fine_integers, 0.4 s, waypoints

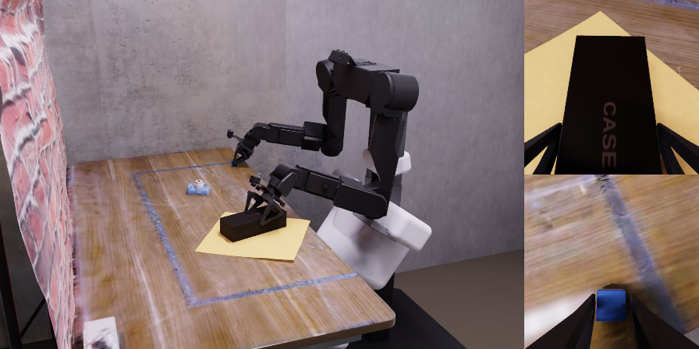R 313 -494 23, 54 -25 -80, -39 -92 2, 34. L 451 137 49, 69 16 -70, 23 -97 1, 91. Camera 1004 1678 791, -33 -88 -34, -94 35 0
31318,-49425,2300,27999,-5580,9170,3409,45089,13694,4899,-28032,-3374,-11733,9102

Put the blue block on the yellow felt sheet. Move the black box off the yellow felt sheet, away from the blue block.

31729,-48846,2183,28101,-5652,9355,3632,45128,13971,4910,-27980,-3339,-11754,9076
